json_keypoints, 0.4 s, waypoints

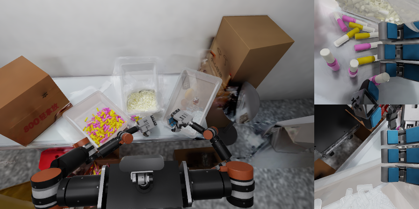R 439 -191 163, -28 21 -94, -95 -19 24, 12, tips -99 -72 131, -87 -93 122, -62 -109 119, -36 -123 114. L 510 1 30, 31 33 -89, 84 -54 9, 10, tips -102 72 131, -88 97 123, -57 103 113, -30 115 103. Camera -103 -37 1370, 53 -4 -84, -5 -100 1
{"right": {"points": [472.4, -216.5, 275.5, 454.8, -187.6, 159.2, 423.9, -193.8, 166.9], "thumb": [-98.7, -71.9, 131.1], "index": [-87.1, -92.8, 122.5], "middle": [-62.3, -109.4, 119.3], "ring": [-36.2, -123.3, 114.1]}, "left": {"points": [471.9, -38.9, 136.3, 522.2, -6.9, 31.1, 496.8, 9.4, 28.3], "thumb": [-101.6, 72.4, 131.0], "index": [-87.6, 96.7, 123.0], "middle": [-56.9, 103.2, 112.6], "ring": [-30.3, 115.5, 102.9]}}

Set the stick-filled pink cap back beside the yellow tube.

{"right": {"points": [472.5, -216.7, 275.4, 455.9, -187.3, 158.9, 422.8, -194.0, 167.1], "index": [-86.8, -92.3, 122.0], "middle": [-62.0, -108.8, 118.8], "ring": [-35.9, -122.8, 113.5]}, "left": {"points": [471.2, -38.6, 136.3, 528.6, -10.9, 31.8, 488.1, 14.7, 27.4], "thumb": [-101.9, 68.9, 133.3], "index": [-92.6, 104.8, 129.1], "middle": [-65.4, 118.4, 126.1], "ring": [-37.4, 129.7, 118.0]}}
